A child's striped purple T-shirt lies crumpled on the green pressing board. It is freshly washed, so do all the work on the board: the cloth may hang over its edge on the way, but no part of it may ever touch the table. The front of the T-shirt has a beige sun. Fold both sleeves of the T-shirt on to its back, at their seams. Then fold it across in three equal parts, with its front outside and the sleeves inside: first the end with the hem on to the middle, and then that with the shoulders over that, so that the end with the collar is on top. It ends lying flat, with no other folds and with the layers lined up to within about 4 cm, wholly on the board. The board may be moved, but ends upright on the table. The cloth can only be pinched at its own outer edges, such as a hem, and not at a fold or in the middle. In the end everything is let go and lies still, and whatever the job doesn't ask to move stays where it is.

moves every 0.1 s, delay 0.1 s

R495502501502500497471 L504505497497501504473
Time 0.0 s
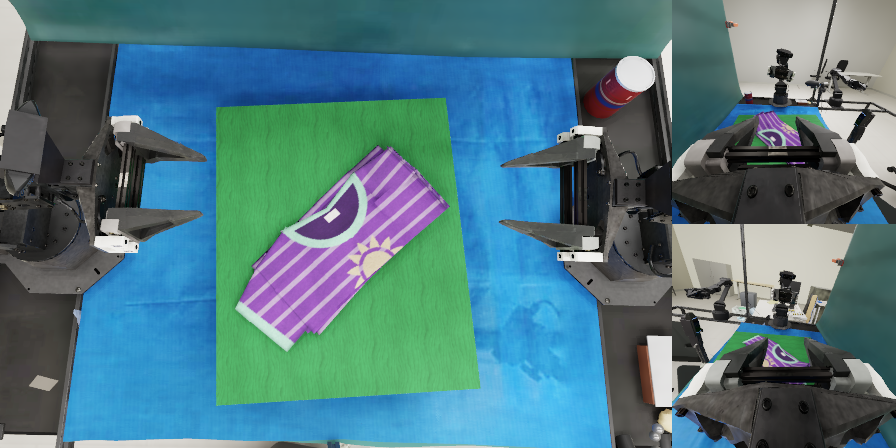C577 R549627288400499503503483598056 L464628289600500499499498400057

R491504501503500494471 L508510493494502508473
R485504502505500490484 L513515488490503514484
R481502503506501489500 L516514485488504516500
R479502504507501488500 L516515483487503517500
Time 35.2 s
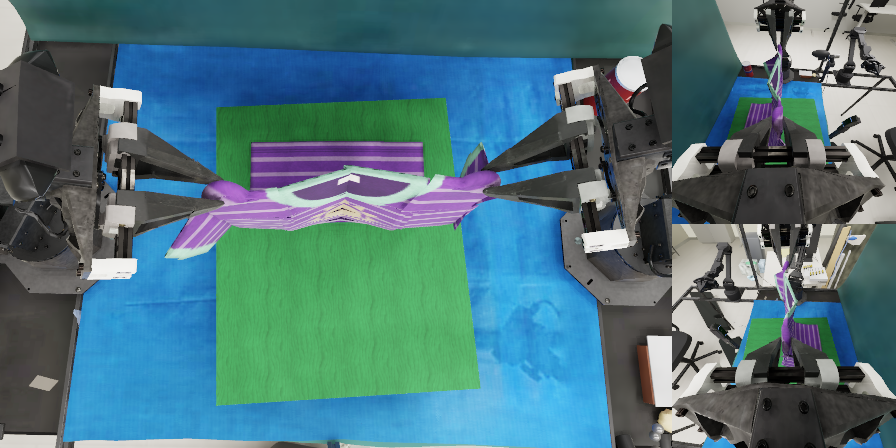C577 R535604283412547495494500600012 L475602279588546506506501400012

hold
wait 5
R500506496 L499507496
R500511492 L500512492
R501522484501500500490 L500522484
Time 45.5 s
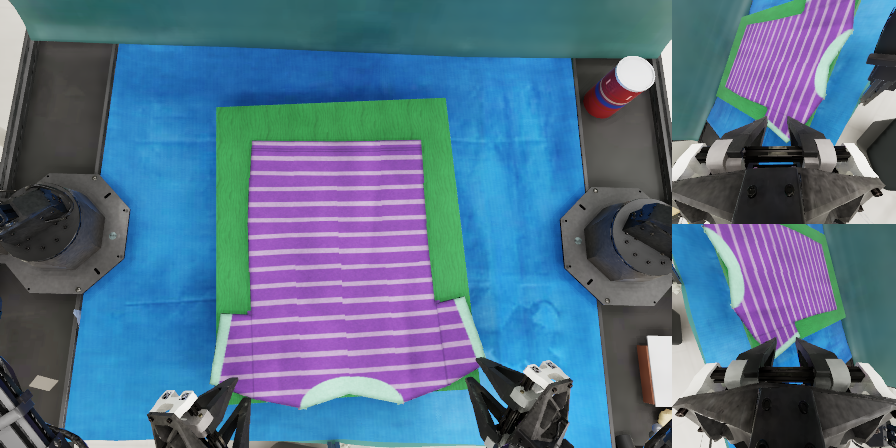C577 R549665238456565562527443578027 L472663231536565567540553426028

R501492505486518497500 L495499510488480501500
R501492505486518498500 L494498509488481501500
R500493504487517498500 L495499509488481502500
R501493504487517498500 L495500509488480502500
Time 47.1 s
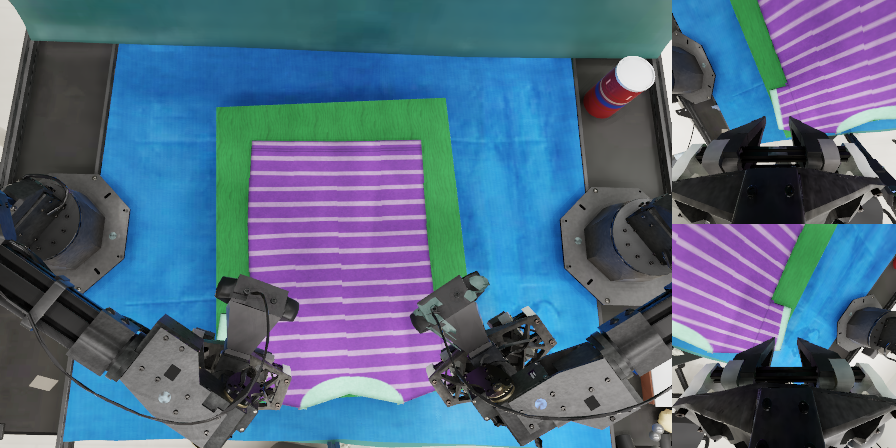C577 R553669249516594531581470549033 L466666245481595525592526470033

R502502503491511498500 L494508506492486502500
R501500502492509499500 L495508505493488502500
R502500501492510499500 L494509505493488503500
R501501503492511499500 L495509505492487503500
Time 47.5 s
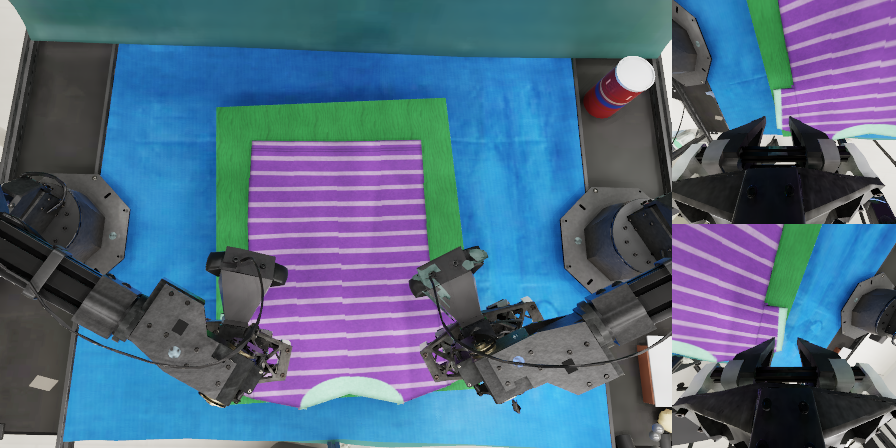C577 R553671251523595519587471539033 L465668247477597512595525482033

R501501503493510499500 L496509505493488502500
R500500502493509499500 L495508504494489502500
R500499499495505500500 L496506502496493502500
R500498498497502501500 L497506501498496502500
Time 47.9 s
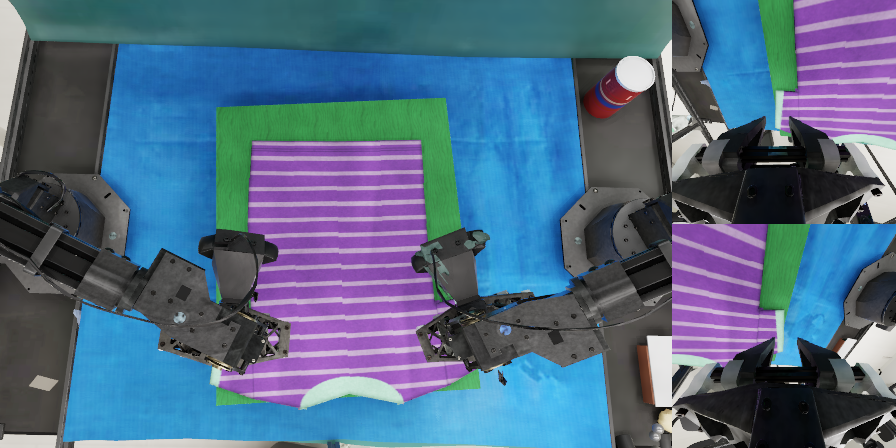C577 R554672253527596510591471531033 L464669249475597501597525492033

R500497497 L497506500500498502500
R500497497 L497505500
R499497497 L497505500
R500497497 L497505500
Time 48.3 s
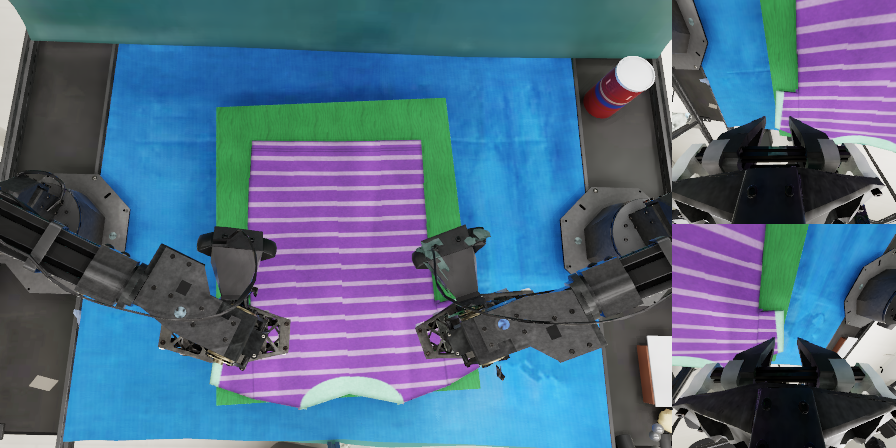C577 R554672253527596509591471530033 L464669249475597500597525493033

R500498497 L498504500
R500498498 L499503499
L500503500
L499503500
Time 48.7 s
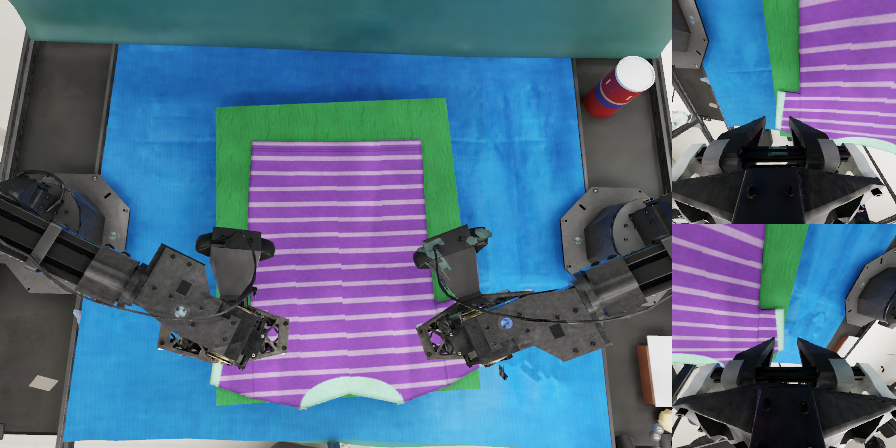C577 R554671253527596508591472530033 L463670249474597500596526494033

L500503501
hold
hold
hold
hold
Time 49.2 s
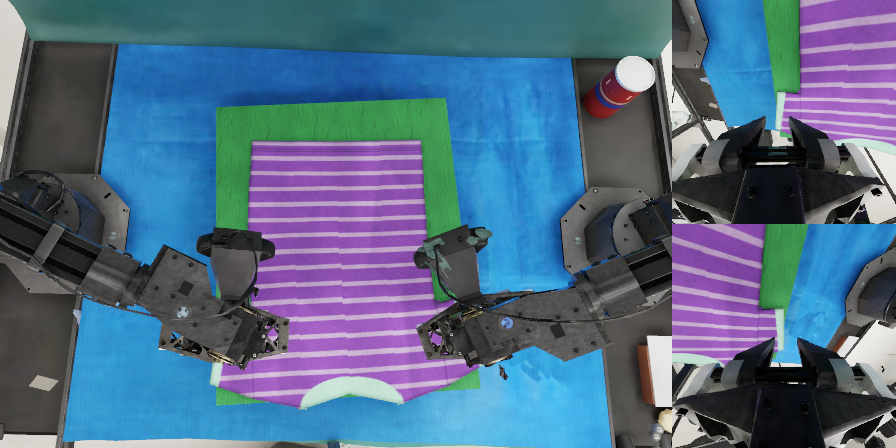C577 R554671253527596508591472530033 L463670249474596500596526494033

hold
R499504502 L498504500500501500500
R498508503500501500500 L496508500500503501500
R499516506 L494516500500504500500
R499521508500503499500 L493520500500505500500
R499520508500503499500 L494515499500504500500
